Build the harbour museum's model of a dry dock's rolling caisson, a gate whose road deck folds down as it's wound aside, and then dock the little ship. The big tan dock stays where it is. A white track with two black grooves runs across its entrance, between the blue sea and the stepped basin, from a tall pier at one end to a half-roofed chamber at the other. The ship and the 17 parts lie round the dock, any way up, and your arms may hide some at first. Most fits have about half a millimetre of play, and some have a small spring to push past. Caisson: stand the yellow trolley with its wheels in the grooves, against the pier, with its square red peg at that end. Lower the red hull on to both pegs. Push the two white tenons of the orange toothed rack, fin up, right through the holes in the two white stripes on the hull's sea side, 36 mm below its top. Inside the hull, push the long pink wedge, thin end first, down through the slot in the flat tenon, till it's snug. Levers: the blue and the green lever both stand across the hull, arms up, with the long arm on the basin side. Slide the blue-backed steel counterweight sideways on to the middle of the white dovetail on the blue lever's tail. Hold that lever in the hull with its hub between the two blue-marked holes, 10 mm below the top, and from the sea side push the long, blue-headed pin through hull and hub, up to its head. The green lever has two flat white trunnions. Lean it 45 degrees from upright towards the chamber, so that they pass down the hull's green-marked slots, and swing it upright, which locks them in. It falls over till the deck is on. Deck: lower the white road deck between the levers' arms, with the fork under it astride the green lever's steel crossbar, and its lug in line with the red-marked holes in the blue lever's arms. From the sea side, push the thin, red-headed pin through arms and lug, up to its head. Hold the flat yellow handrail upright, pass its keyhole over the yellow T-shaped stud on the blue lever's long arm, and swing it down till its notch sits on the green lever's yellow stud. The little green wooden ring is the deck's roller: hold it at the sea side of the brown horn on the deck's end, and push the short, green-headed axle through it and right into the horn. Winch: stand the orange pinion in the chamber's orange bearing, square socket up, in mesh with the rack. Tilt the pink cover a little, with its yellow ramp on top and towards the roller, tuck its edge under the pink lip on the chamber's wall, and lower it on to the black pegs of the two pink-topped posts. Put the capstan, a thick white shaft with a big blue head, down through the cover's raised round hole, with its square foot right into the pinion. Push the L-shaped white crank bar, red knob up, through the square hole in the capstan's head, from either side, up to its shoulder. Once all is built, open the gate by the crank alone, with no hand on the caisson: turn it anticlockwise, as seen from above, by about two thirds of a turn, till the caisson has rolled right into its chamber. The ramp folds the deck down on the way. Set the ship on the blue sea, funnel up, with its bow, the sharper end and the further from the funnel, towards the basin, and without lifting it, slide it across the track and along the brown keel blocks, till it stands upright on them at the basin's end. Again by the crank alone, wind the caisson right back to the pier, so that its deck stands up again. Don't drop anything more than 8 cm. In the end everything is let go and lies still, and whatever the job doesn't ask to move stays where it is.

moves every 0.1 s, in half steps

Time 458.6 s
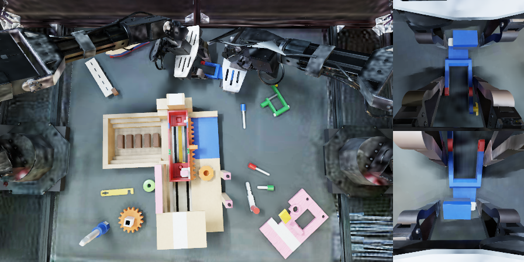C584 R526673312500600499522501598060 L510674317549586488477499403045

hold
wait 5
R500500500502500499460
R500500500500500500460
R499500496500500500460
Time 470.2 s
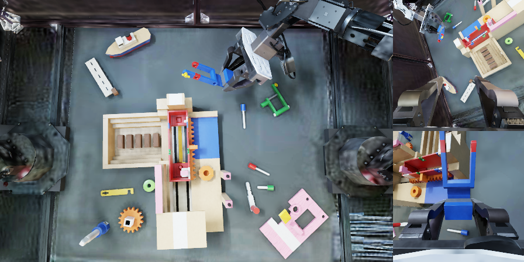C584 R519640296449575458490543590040 L434575274558580515462543418052

R499490511 L513516500496506506500
R500490513 L513516502496506506500
R500490513 L513518500496506508500
R498488513 L513518500496506508500
R498488513 L513518500494506506500
R500490513 L513516500494506506500
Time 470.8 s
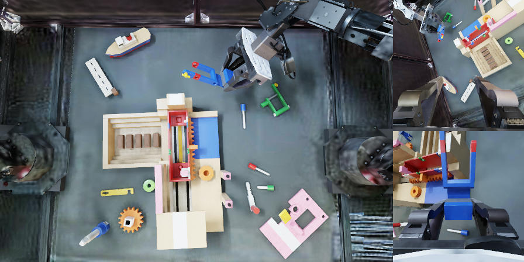C584 R519640296449575458490543590040 L434575274558580515461543418052

R500490513 L513516500494506506500
R498488513 L513516500496506506500
R498488513 L513516502496506506500
R500490513 L511516503496506506500
R495472510498504513490 L513516500496506506500
R489452510496502527490 L511518503496506508500
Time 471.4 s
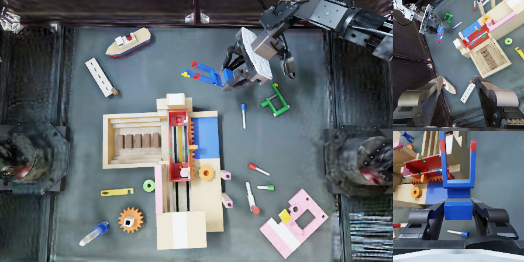C584 R518638296446573458488543589040 L434575274558580514461543418052

R487438513496504533490 L511518503496506508500
R490436514495506535490 L513516500494506506500
R490434514497506535490 L513516500494506506500
R491432516497506535490 L513518500496506508500
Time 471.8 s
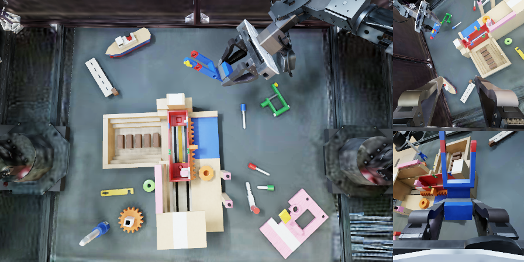C584 R516629297433560456480542589040 L434575274558580514461543418052

R491430518499506536490 L511516503496506508500
R494430519499506536490 L513516502496506506500
R497430522499508536490 L513518500494506506500
R498430524501510535490 L513516500496506506500
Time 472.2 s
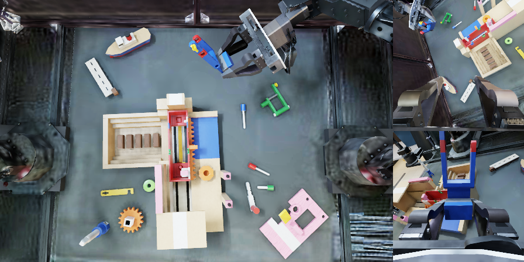C584 R514619298422546457473536589040 L434575274558580515461543418052

R499428523501510535490 L513516500494506506500
R502428525501510535490 L513516500494506506500
R504428526503510535490 L513516502496506506500
R506426530506512536490 L511516503496506508500
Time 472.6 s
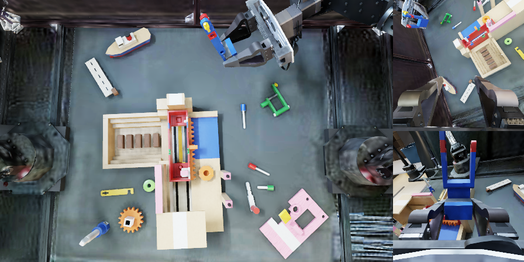C584 R514608301413531461469528591040 L434575274558580514461542418052

R508428531506512536490 L511516503496506508500
R510430530505512534490 L511516503496506506500
R511442534505512534490 L513518500494506506500
R513454538505514534490 L513516502496506506500
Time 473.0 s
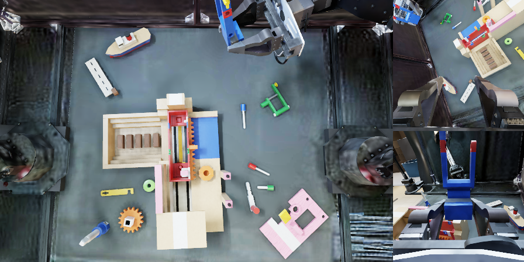C584 R515599304407515466469518593040 L434575274558580514461543418052

R510494541506512530490 L511516503496506508500
R506530542504512526490 L511516503496506508500
R502562537499508517490 L513518502496506506500
R502578531494506508490 L513518500494506506500
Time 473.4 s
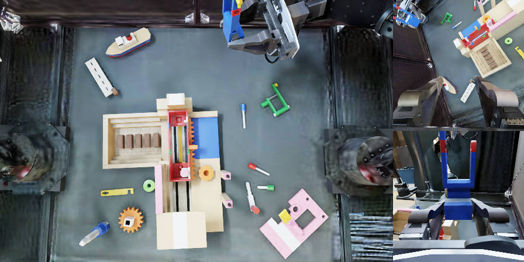C584 R516603307405505470470510595040 L434575274558580515461543418052

R501558523493506504490 L513518500494506506500
R503558520495506504490 L511518503496506508500
R503568520497506503490 L511518503496506508500
R504558518494504502490 L511518503496506508500
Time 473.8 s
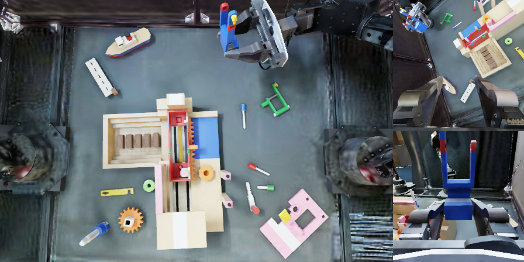C584 R516616308405504470471510595040 L434575274558580515461543418052

R505558515494504502490 L513516500494506506500
R504560513497506503490 L513516500494506506500
R504552513497506503490 L513518500496506508500
R506548511496506501490 L511516503496506506500
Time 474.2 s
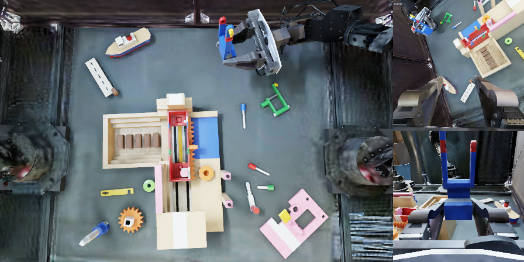C584 R516626308404503471472510595040 L434575274558580515461543418052

R506542511496504501490 L511516503496506506500
R505540509496504501490 L513516500494506506500
R506528511497504503490 L511518501494506508500
R505522509497504503490 L511518503496504508500
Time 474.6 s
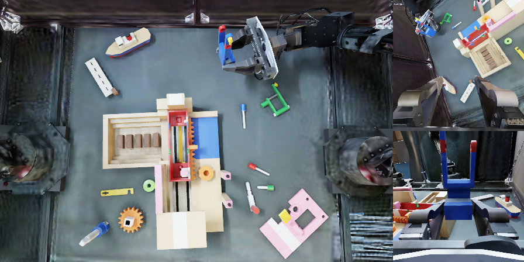C584 R516631308404503471472510595040 L434575274558580514461542418052

R505520509496506501490 L513516502496506506500
R505520509496506501490 L513516502496506506500
R505520509 L513516500494506506500
R506518511 L513516500494506506500
